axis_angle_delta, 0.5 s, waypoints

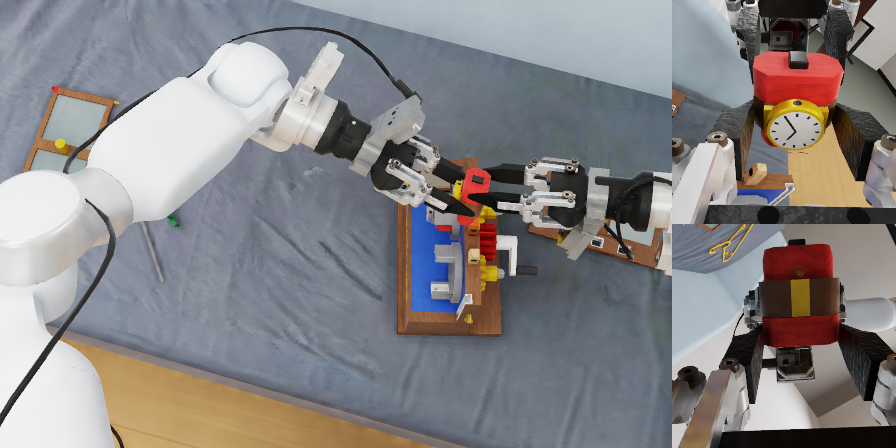R 528 11 334, -10 98 -17, -85 0 52, 46. L 516 19 313, -14 -96 -23, -87 0 50, 47. Camera 85 59 1417, 31 9 -95, 27 -96 0

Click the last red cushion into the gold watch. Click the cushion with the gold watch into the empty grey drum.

right position: 0.1 0.0 0.2; rotation: 0.43 -0.54 -0.72 0.2; gripper: 0.6
left position: 0.3 -0.1 0.5; rotation: -0.75 -0.58 0.32 0.8; gripper: 4.1
